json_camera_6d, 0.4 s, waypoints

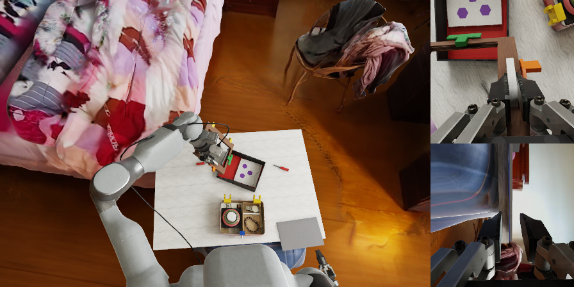R 468 494 1269, -27 -86 43, 0 -45 -89, 22. L -12 83 1262, 25 49 83, -32 85 -41, 8. Camera 1391, -1 -44 -90
{"right": {"position": [0.468, 0.494, 1.269], "rotation": [-0.964, 0.238, -0.119, 0.000, -0.447, -0.894], "gripper": 0.022}, "left": {"position": [-0.012, 0.083, 1.262], "rotation": [0.913, 0.164, -0.374, -0.321, 0.855, -0.407], "gripper": 0.008}}

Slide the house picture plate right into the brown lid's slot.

{"right": {"position": [0.461, 0.460, 1.284], "rotation": [-0.963, 0.243, -0.119, -0.002, -0.444, -0.896], "gripper": 0.022}, "left": {"position": [-0.011, 0.083, 1.262], "rotation": [0.913, 0.164, -0.374, -0.321, 0.855, -0.407], "gripper": 0.000}}
